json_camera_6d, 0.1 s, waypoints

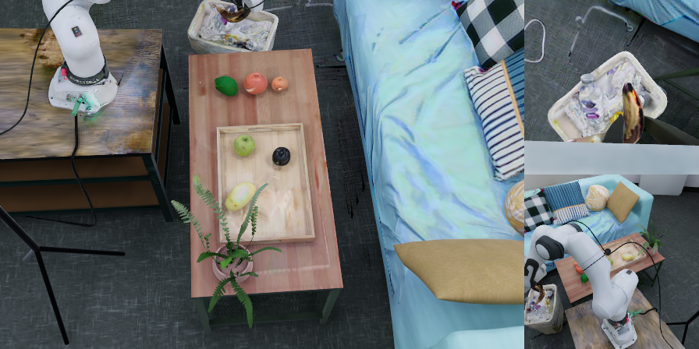R -68 -612 2181, -1 45 89, 55 75 -37, 32. Camera 1685, 0 -46 -89
{"arm": {"position": [-0.068, -0.612, 2.181], "rotation": [0.836, -0.485, 0.257, 0.549, 0.748, -0.373], "gripper": 0.032}}

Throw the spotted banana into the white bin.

{"arm": {"position": [-0.067, -0.612, 2.182], "rotation": [0.836, -0.486, 0.255, 0.549, 0.746, -0.377], "gripper": 0.000}}
